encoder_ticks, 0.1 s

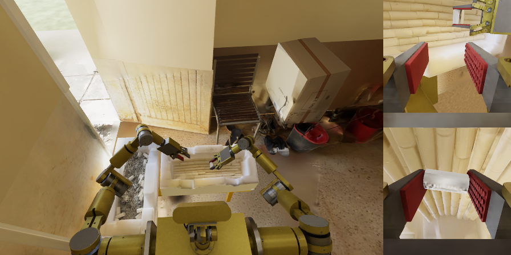R joints -50 86 -129 71 57 -79 -54, 546 -113 94, 0 61 -79, -100 0 0, 43. L joints -149 -86 140 -86 -68 89 -64, 504 62 290, 0 -56 -83, 0 -83 56, 40. Camera -112 16 1328, 63 0 -77, -4 -100 -3
1482,3032,580,2858,2696,1147,1438,43,348,1074,3638,1070,1276,3059,1317,40

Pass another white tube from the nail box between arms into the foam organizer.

1474,3024,582,2862,2699,1153,1432,31,348,1074,3638,1070,1276,3059,1317,41
